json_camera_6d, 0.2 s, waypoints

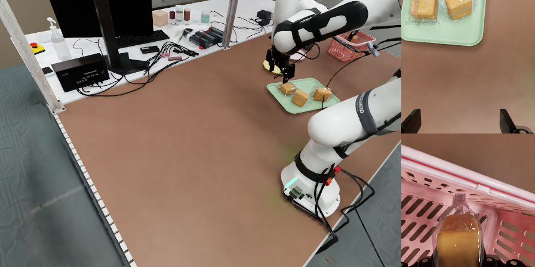R 1125 -712 1648, 7 45 89, 67 -69 29, 42. L 336 -245 949, 19 54 82, 42 71 -57, 89. Camera 767, 10 -66 -75
{"right": {"position": [1.125, -0.712, 1.648], "rotation": [-0.743, -0.573, 0.346, 0.665, -0.687, 0.292], "gripper": 0.042}, "left": {"position": [0.336, -0.245, 0.949], "rotation": [0.886, -0.454, 0.095, 0.423, 0.707, -0.567], "gripper": 0.089}}

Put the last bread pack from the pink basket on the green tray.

{"right": {"position": [1.123, -0.717, 1.623], "rotation": [-0.743, -0.574, 0.344, 0.666, -0.683, 0.299], "gripper": 0.042}, "left": {"position": [0.336, -0.245, 0.949], "rotation": [0.886, -0.453, 0.095, 0.422, 0.707, -0.567], "gripper": 0.089}}
